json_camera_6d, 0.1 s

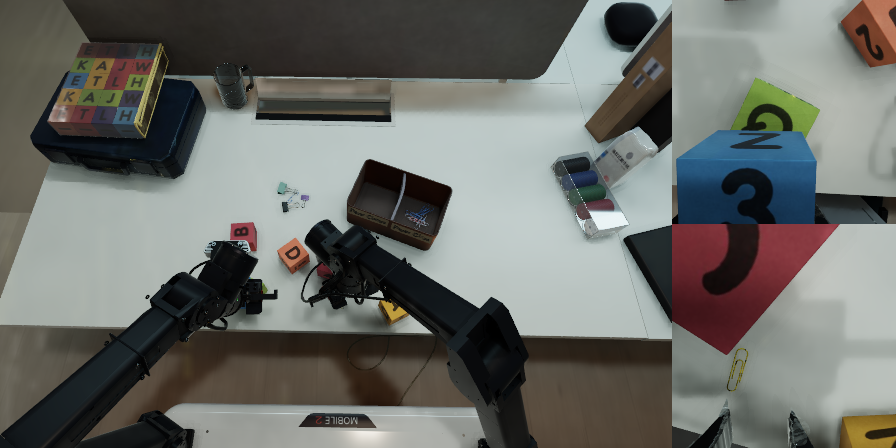R 31 150 870, 2 45 89, 92 -36 16, 27. L -189 136 800, -1 10 99, 100 -1 2, 43. Camera 895, 0 -42 -91
{"right": {"position": [0.031, 0.150, 0.870], "rotation": [-0.391, -0.820, 0.419, 0.920, -0.360, 0.156], "gripper": 0.027}, "left": {"position": [-0.189, 0.136, 0.800], "rotation": [-0.010, -0.995, 0.103, 1.000, -0.009, 0.015], "gripper": 0.043}}

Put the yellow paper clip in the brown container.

{"right": {"position": [0.029, 0.152, 0.872], "rotation": [-0.382, -0.823, 0.420, 0.924, -0.351, 0.152], "gripper": 0.028}, "left": {"position": [-0.189, 0.136, 0.800], "rotation": [-0.010, -0.995, 0.103, 1.000, -0.008, 0.015], "gripper": 0.039}}
